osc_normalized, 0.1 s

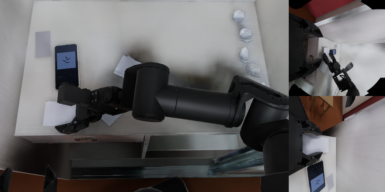R 431 91 52, 26 72 -64, 94 -33 0, 74. L 292 180 140, 92 -26 -31, -27 -96 0, 92. Camera 145 -48 846, 30 -14 -94, -35 -94 3

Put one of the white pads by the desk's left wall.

[0.035, 0.069, -0.026, 0.000, 0.000, 0.000, -0.14, 0.000, 0.000, 0.000, 0.000, 0.000, 0.000, -0.71]
